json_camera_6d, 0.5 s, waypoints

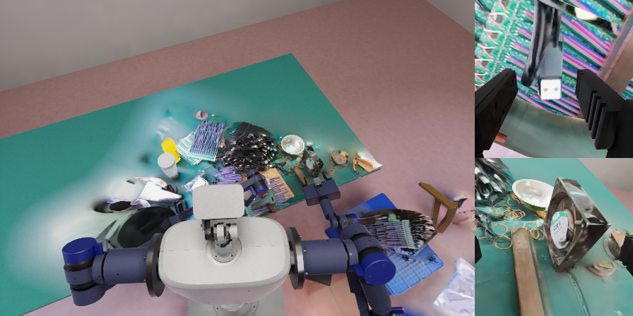R 372 93 1341, -5 -60 80, 95 -28 -15, 82. L 76 200 1393, 5 47 88, 61 -71 35, 35. Camera 1349, -2 -52 -85
{"right": {"position": [0.372, 0.093, 1.341], "rotation": [-0.315, -0.750, -0.582, 0.948, -0.282, -0.149], "gripper": 0.082}, "left": {"position": [0.076, 0.200, 1.393], "rotation": [-0.792, -0.519, 0.322, 0.609, -0.711, 0.351], "gripper": 0.035}}

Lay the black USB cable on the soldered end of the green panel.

{"right": {"position": [0.370, 0.092, 1.340], "rotation": [-0.312, -0.751, -0.582, 0.948, -0.281, -0.147], "gripper": 0.082}, "left": {"position": [0.076, 0.208, 1.401], "rotation": [-0.794, -0.520, 0.314, 0.607, -0.712, 0.354], "gripper": 0.000}}
